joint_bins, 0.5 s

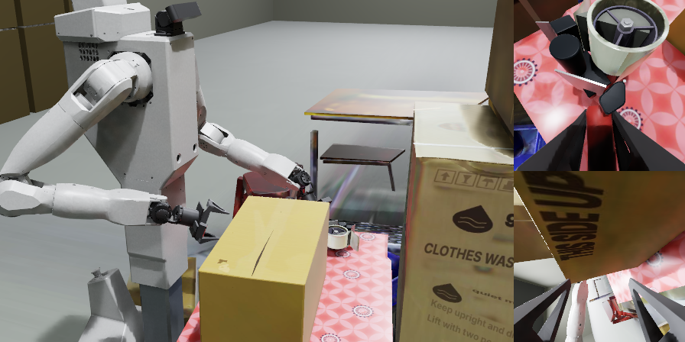R joints 42 -32 20 127 -97 -1 -8, 290 -71 219, 76 55 -36, -28 -22 -93, 89. L joints -5 35 -11 -84 10 29 31, 528 352 49, 52 -33 -79, -54 -84 0, 36. Camera 976 -1586 1013, -33 88 -34, 94 35 0

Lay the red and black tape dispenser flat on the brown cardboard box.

128 128 128 128 128 128 128 253 128 129 128 128 128 126 128 0
